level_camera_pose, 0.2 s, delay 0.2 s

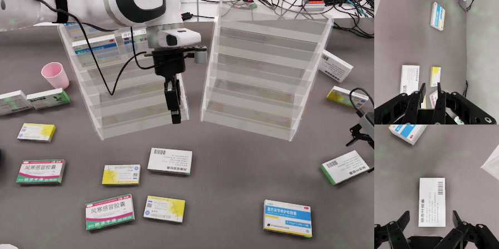R 479 741 319, -24 97 -10, -37 0 93, 88. L -49 578 371, 8 76 -64, -1 -64 -77, 28. Camera 799, -3 86 52, 100 4 0
R620685330476597490463500593088 L488645343508576436499436423028

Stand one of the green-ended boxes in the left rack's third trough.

R619689329476597490462501593083 L488645343509576436499436423028
